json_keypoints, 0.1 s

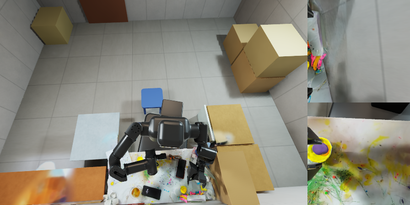R 166 -120 58, -1 -1 -100, 98 21 -1, 30. L 363 231 209, 82 -11 -57, -14 -99 0, 105. Camera 279 -93 1494, -44 -2 -90, -5 100 0
{"right": {"points": [166.9, -119.2, 177.6, 142.0, -125.2, 57.8, 190.6, -114.7, 57.5]}, "left": {"points": [264.8, 245.0, 276.4, 354.1, 169.7, 208.4, 371.4, 293.1, 208.6]}}

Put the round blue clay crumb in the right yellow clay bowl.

{"right": {"points": [211.8, -84.2, 182.8, 194.7, -83.9, 62.7, 229.6, -83.9, 62.8]}}
